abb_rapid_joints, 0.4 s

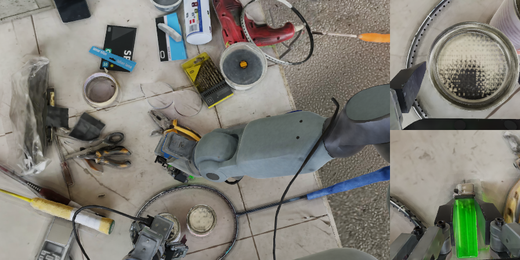R joints -9 75 -84 70 80 -25 16, 410 46 16, 21 30 -93, 81 -59 0, 22. L joints 55 -42 44 -99 -46 21 -23, 265 95 37, 40 -33 -86, -64 -77 0, 90. Camera 109 69 1439, 25 -7 -97, -26 -97 0
T_ROB_R: MoveAbsJ [-9.0,74.5,-84.1,69.6,80.2,-24.9,15.5], vmax, fine, tool0;
T_ROB_R: g_MoveTo 22.5;
T_ROB_L: MoveAbsJ [55.0,-42.3,44.1,-99.2,-45.8,20.9,-22.9], vmax, fine, tool0;
T_ROB_L: g_MoveTo 89.8;

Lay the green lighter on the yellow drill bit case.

T_ROB_R: MoveAbsJ [-7.9,73.6,-83.7,72.2,81.2,-26.5,17.1], vmax, fine, tool0;
T_ROB_R: g_MoveTo 0.0;
T_ROB_L: MoveAbsJ [55.0,-41.0,43.9,-101.5,-46.6,22.0,-23.6], vmax, fine, tool0;
T_ROB_L: g_MoveTo 90.5;
